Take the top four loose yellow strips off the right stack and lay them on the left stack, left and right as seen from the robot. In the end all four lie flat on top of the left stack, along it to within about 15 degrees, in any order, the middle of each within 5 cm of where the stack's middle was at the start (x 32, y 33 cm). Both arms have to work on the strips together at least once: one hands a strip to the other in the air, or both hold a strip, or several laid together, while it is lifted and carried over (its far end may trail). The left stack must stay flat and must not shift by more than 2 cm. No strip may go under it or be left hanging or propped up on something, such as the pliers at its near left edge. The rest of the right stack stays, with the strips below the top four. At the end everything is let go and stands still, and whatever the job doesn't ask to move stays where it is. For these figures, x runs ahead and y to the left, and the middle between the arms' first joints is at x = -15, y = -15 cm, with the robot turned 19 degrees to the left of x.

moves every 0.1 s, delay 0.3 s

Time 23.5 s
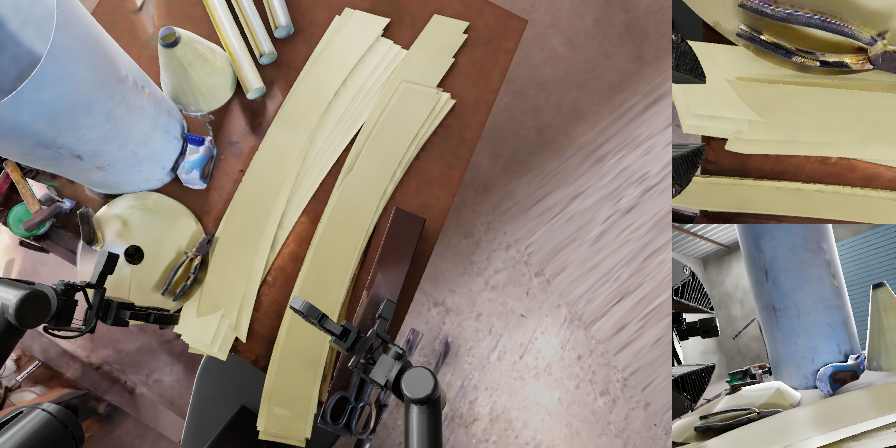C581 R479758242417505555493598480040e537709145 L405783231567573486572432485048e343689184

done
